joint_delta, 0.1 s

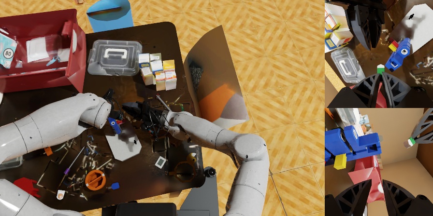R joints -23 -65 -22 -72 -11 -20 -33, 492 130 185, 32 95 0, 22 -7 97, 19. L joints -48 -47 51 -117 -30 33 -44, 447 185 268, 40 2 -92, -85 38 -36, 11. Camera 69 -40 1194, 38 2 -92, 1 -100 -1

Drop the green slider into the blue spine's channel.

R500500500500500500500499 L494380544453615516492489
